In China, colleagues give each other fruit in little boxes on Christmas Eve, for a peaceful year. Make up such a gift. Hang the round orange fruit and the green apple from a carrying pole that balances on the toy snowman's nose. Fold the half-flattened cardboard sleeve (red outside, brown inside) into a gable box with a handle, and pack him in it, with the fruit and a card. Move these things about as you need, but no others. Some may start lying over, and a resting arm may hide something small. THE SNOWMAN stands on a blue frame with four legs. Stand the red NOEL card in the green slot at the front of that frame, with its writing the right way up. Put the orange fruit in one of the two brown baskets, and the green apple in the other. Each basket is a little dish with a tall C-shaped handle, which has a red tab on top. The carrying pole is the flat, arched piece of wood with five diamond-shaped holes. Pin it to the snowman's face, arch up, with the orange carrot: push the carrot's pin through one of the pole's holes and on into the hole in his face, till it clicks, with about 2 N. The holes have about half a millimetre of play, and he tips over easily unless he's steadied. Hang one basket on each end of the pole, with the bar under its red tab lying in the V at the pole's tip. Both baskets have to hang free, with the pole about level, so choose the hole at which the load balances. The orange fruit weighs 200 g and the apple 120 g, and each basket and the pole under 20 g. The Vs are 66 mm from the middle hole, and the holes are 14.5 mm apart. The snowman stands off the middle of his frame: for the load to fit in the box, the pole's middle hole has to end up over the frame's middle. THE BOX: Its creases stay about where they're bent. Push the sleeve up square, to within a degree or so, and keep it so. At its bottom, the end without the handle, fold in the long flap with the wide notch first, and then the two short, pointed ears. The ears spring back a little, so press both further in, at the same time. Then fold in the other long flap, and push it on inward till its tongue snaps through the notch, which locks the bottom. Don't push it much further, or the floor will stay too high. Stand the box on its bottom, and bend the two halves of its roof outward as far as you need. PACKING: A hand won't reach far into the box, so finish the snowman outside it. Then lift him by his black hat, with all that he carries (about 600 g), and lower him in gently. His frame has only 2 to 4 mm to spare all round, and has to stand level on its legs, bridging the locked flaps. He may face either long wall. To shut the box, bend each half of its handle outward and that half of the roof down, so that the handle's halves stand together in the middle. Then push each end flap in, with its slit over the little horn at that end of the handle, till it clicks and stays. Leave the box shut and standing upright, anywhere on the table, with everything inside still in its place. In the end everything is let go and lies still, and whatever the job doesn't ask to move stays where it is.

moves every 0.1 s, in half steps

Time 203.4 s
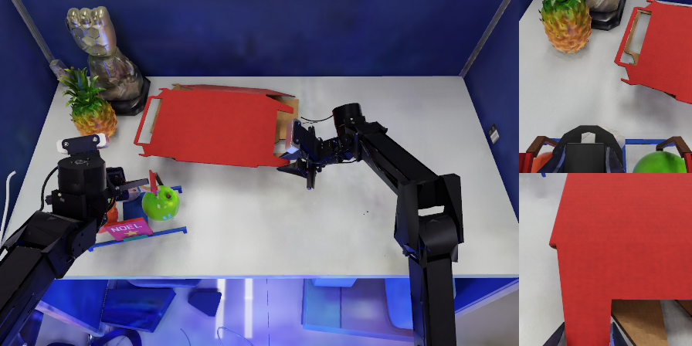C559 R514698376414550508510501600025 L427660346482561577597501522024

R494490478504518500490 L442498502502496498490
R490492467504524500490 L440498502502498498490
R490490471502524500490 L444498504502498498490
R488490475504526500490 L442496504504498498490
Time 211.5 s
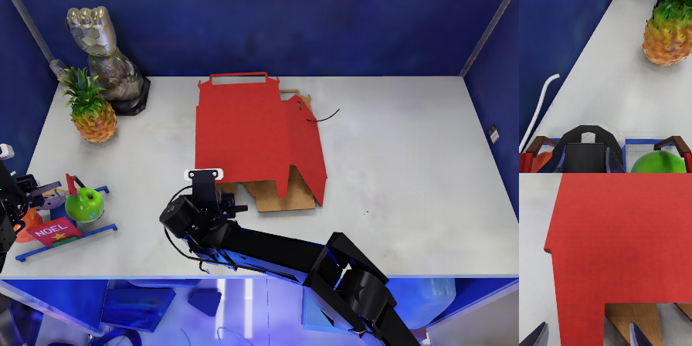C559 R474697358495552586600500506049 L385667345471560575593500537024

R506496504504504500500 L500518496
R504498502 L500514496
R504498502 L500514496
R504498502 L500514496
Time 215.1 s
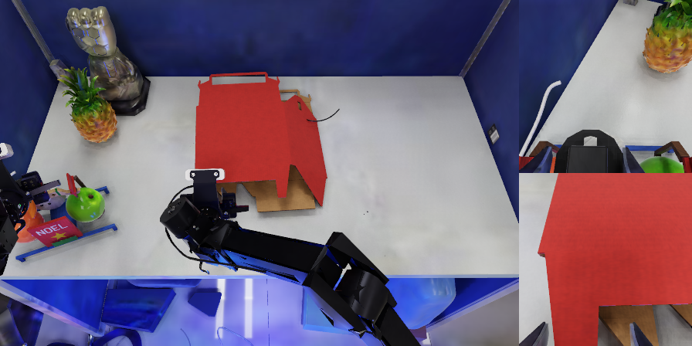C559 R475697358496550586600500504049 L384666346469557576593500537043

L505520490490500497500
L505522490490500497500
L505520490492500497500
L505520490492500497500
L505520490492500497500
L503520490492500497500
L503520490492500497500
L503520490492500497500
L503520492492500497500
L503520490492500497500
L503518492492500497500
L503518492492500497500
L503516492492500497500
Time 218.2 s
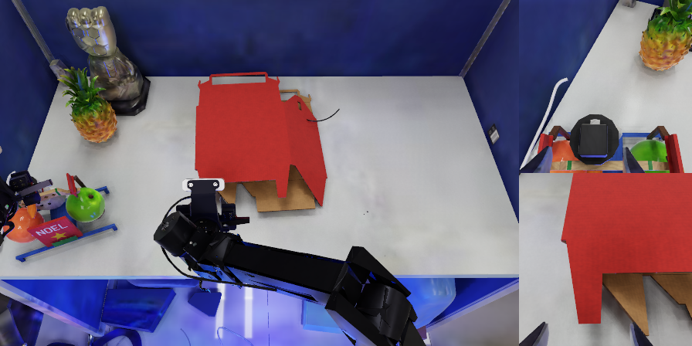C559 R476688347494551586600503506049 L387656339470559575593500537043

R571492485490494525500 L543464451
R548498499492494524500 L532482466
R532494500494494524500 L541504489496502500500
R533500492492492524500 L558520502496504500500
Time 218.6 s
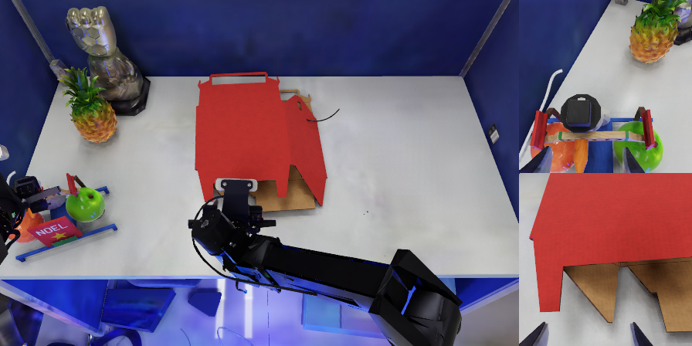C559 R487687345485553583598517507049 L396653335471560575594501535043

R542496495492492526500 L572526507498504498500
R528496500495494520500 L544516503
R526496496495492520500 L542512505502500500500
R535500492492490524500 L554516508502502500500
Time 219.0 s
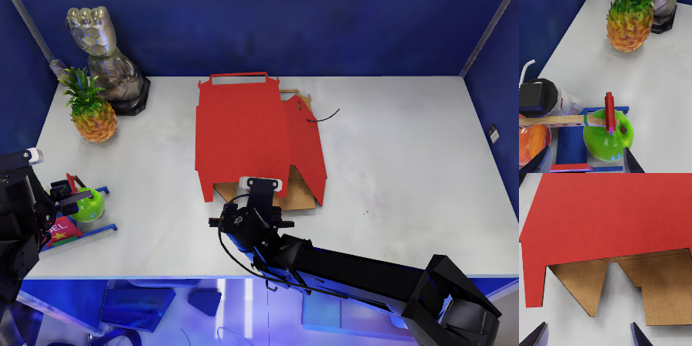C559 R494687345477553581596528509049 L405656336473560575594501533043

R544498495492492526500 L570522509
R526496498495494520500 L544514505502500498500
R524498494495492520500 L542514507
R535498492495492522500 L554516508502500500500
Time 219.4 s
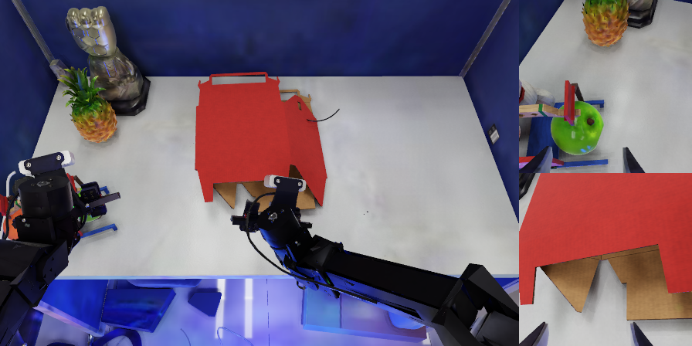C559 R502686344468553579591541510049 L417659337476560576595500530043

R546498495494492524500 L568524509502504500500
R524496496495492518500 L542516505
R522496494495490520500 L542514507
R535498492494490524500 L555516510502500500500
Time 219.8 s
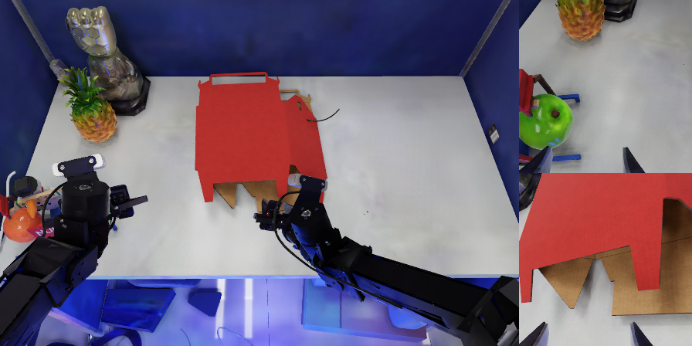C559 R511686344458550576584553511049 L430664339478559578596500527043

R547498493492492526500 L569522511
R524496494495492518500 L544512507
R523496492495490518500 L542512507502500500500
R535498490495490522500 L553512510
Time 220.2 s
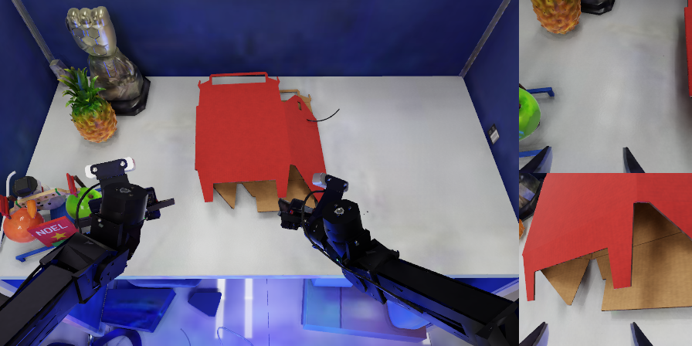C559 R519685344451547573576564510049 L441668340480559578597501524043

R547498493494490526500 L569518511502502498500
R525496492497490520500 L544508507
R523494490495490520500 L542506507502500500500
R533496490495488522500 L553510510502500500500
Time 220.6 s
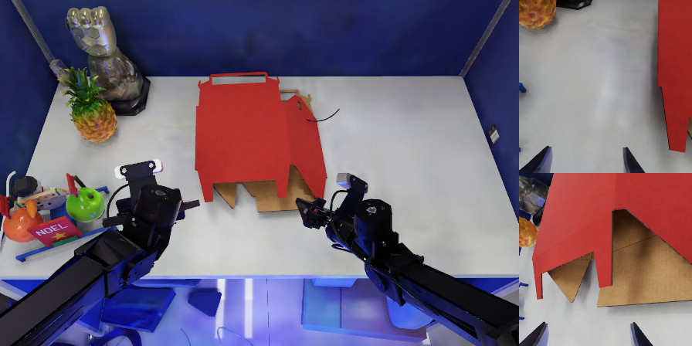C559 R526685343444543571568572510049 L450670341482559578597500522043

R545498491494490526500 L569520511502504500500
R523498490495490518500 L544512507
R523494490497488520500 L543508509504500500506
R535494488495488522500 L553510512504500500506
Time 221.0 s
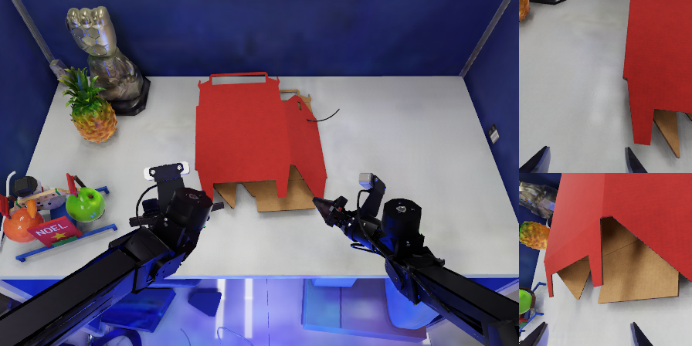C559 R535684343436537568557582509049 L463675343485559579598500519047

R545496489492490526500 L570518509
R523498488495490518500 L544510505
R523500488495488520500 L544510507502500500500
R535498486494488524500 L553514510
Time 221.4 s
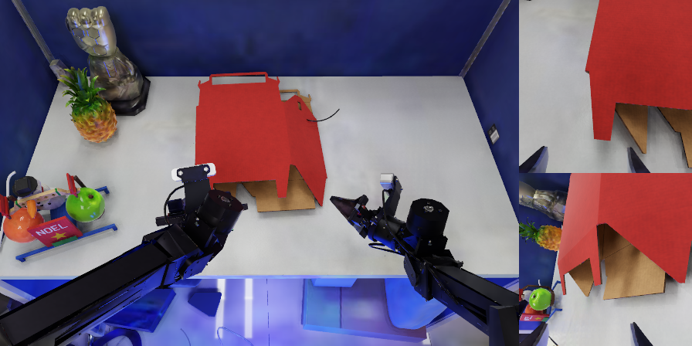C559 R543684343430531565546589507049 L474678345487559580599500517049

R545500487492488526500 L568520509502504500500
R523496488497488518500 L542512505
R523496486497488518500 L541508509
R535494488497488522500 L555512512502500500500
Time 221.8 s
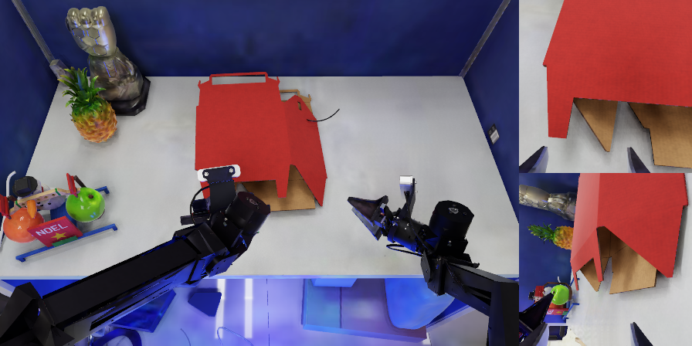C559 R550684342425525562536593506049 L483681346489558581599499515049

R545496489492488526500 L570520507500504502500
R525494488497488520500 L542514503
R505494486499490510500 L540512503
R495496490500492504500 L552514508502500502500
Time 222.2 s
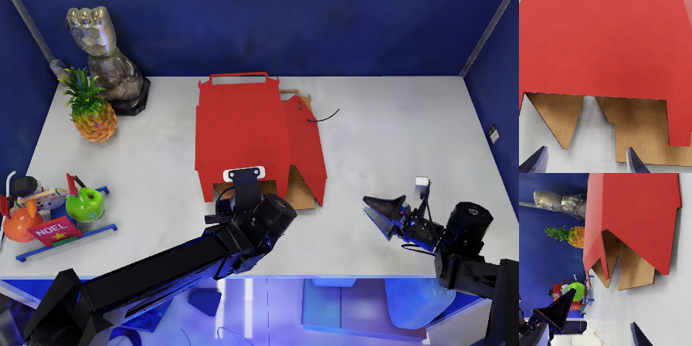C559 R557683342422518559525597504049 L495684347491558581599498512049

R493500489500494504500 L562522506
R493500491 L542516503502502504500
R495500492 L532510504
R495502490 L530506506502500502500
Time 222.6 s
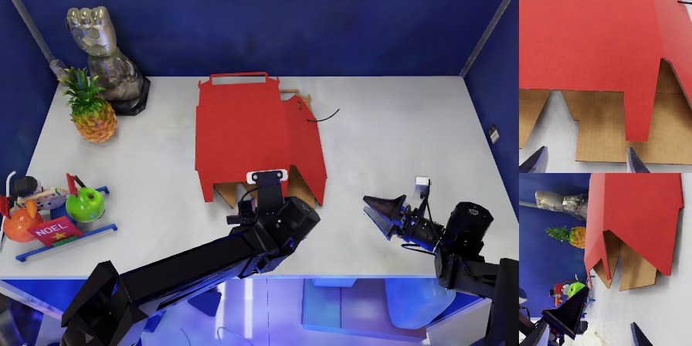C559 R556683342422517559525597504049 L505688349493558581600499509049

R493502489498494502500 L528508504
R493502489498494502500 L524508502
R495502490 L518506501
R495500492 L512504499500500504500
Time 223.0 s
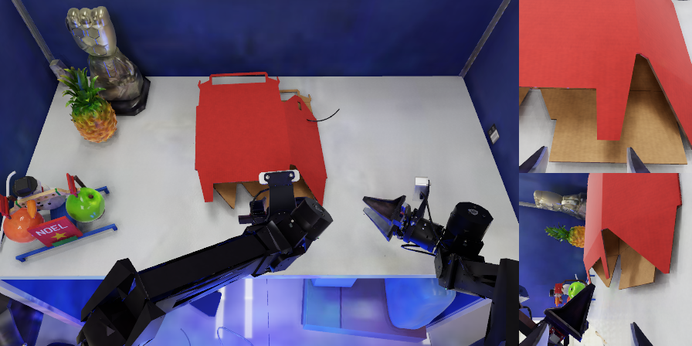C559 R556683342421518559525597503049 L512690349495558581600498508049

R495498492 L508502501
R495498492 L510502501
R493500491 L510504501
R493500491 L510506499
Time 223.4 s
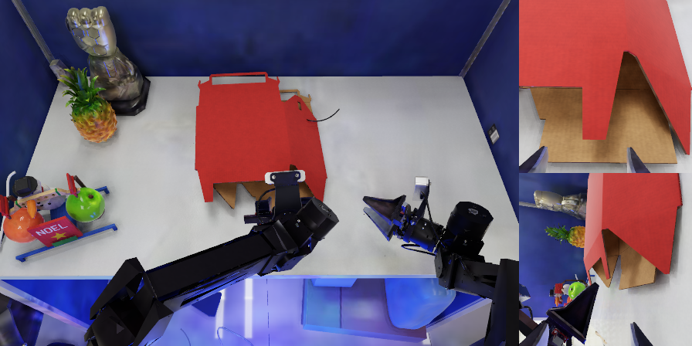C559 R556683342421518559525597503049 L514691350495558581600498507049

R495500492 L504502500
R495500492
R495500492 L494498500
R495500492 L494498500
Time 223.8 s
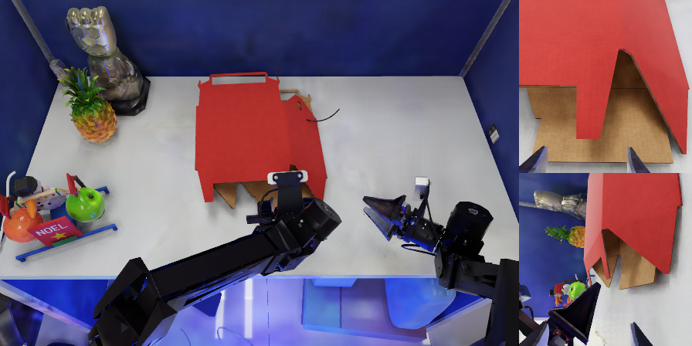C559 R556683342421518559525597503050 L515691350495558581600498507049

R495500492 L494498500
R495500492 L494498500
R496500494 L494498500
R496502494 L494498500
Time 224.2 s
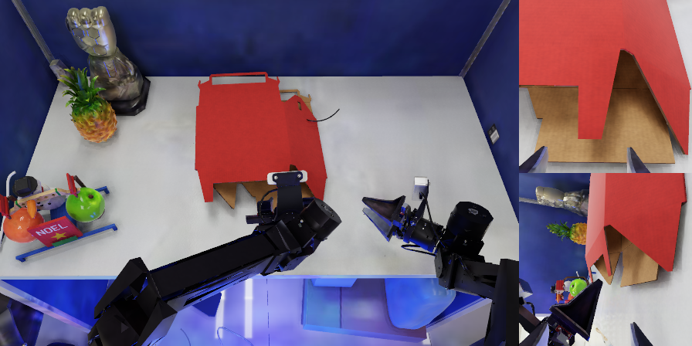C559 R556683341420517558524597504050 L515691350494558581600499508049

R498502496
hold
hold
hold
L501512516
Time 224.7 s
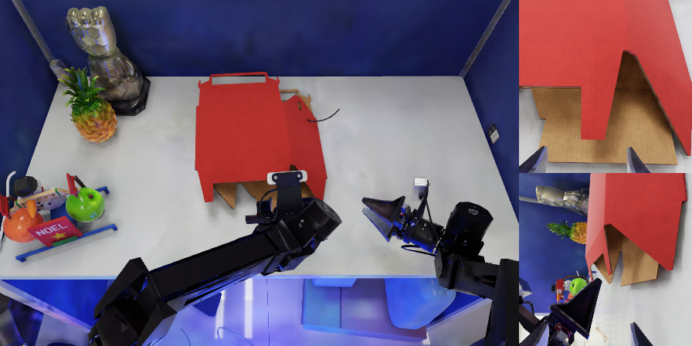C559 R556683341420517557524597504050 L515691350493558581600500508049

L502524534502502500500
L499530540
L501526540
L506518534
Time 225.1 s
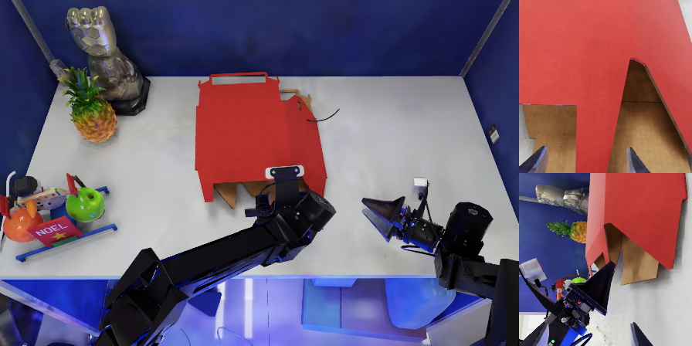C559 R556683341420517557524597504050 L514696357492557582600500509049

L506518528
L505510518500502498460
L505504508500502498460
L506498502500504498466
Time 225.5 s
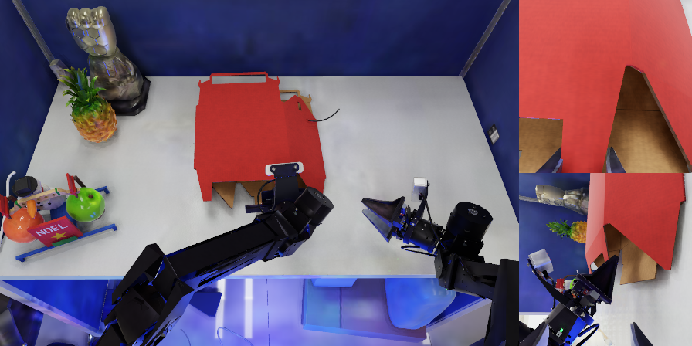C559 R556683341420517557524597504050 L514698360493557582600500509025

L506498500500504498476
L504498500500502498476
L504498500500502498476
L504498500
L504498500
L504498500
L504498500
L504498500
hold
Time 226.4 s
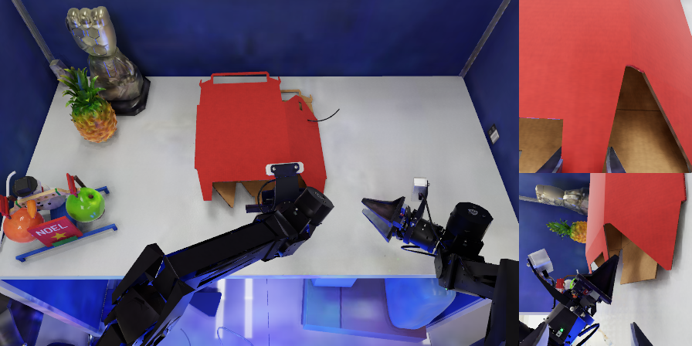C559 R556683341420517557524597504050 L514698360493557582600500508025

L494500494500508500490
L485500489500516500490
L481498487500520500490
L481496489500520500490
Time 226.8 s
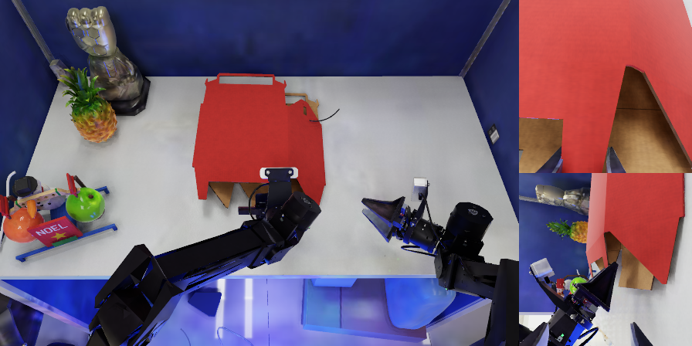C559 R556683341420517557524597504050 L511699357501557582600500499025

L477494484500526500490
L471494482500532500490
L471494482502536500490
L471494486502536500490
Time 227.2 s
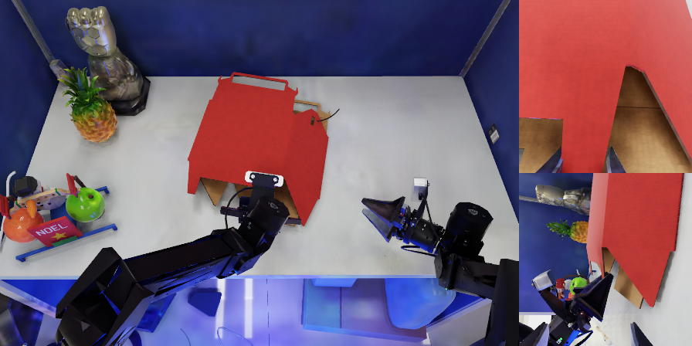C559 R556683341420517557524597504050 L504699353516559579598500480025

L473492488504536498490
L473492490504536498490
L474492492504536500490
L474492494502536500490
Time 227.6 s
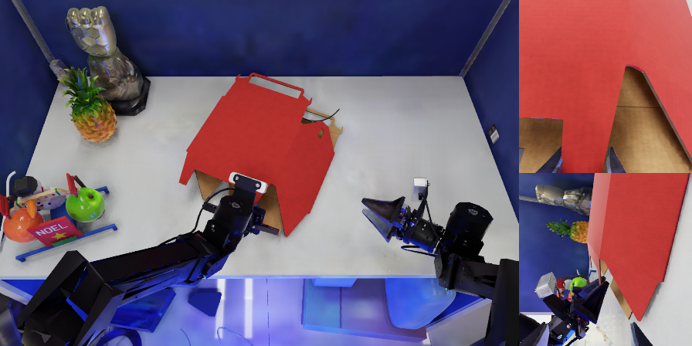C559 R556683341420517557524597504050 L497699351532559574592500460025

L478492495502538498490
L480492495504540498490
L482494497504540498490
L482494499504538500490
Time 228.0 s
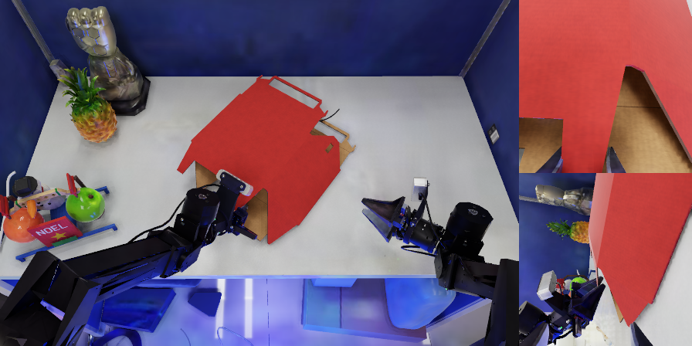C559 R556683341420517557524597504050 L491699351548558565580500441025

L484492501502538500490
L484494499502540500490
L486494501502540498490
L488496501502540498490
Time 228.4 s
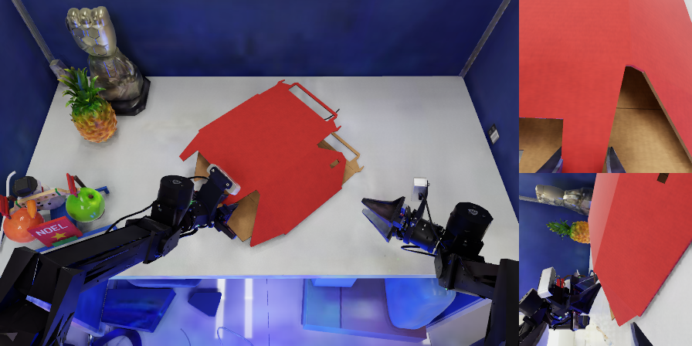C559 R556683341420517557524597504050 L486698352561558554566500425025

L492498503500540500490
L492500503500542500490
L494502504500542500490
L494502504500540500490
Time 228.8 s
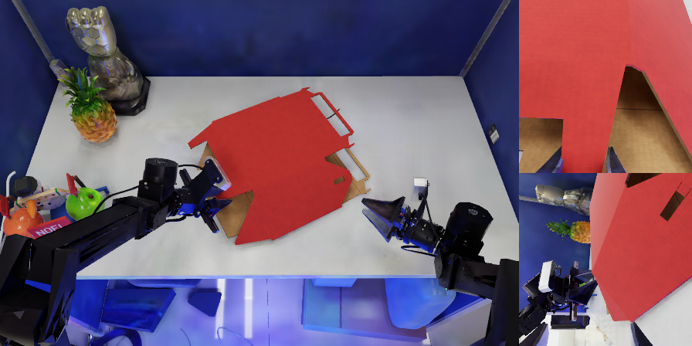C559 R556683341420517557524597504050 L484698355572558539547500412025

L496502504500538500490
L498502504498534498490
L500502500498528498490
L502502498498526498490
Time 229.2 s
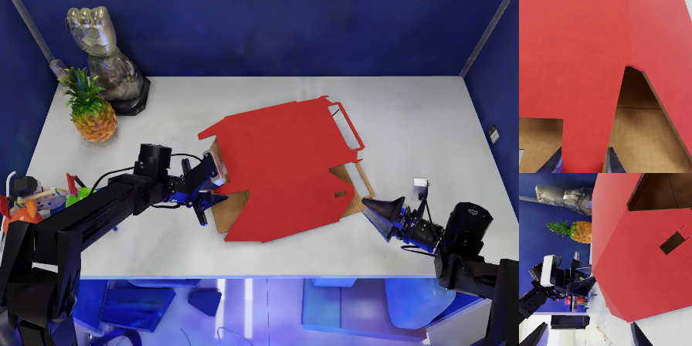C559 R556683341420517557524597504050 L482698358577559526531501405025

L504500502498526498490
L502500502498526498490
L502500498498522496490
L503500492498514496490
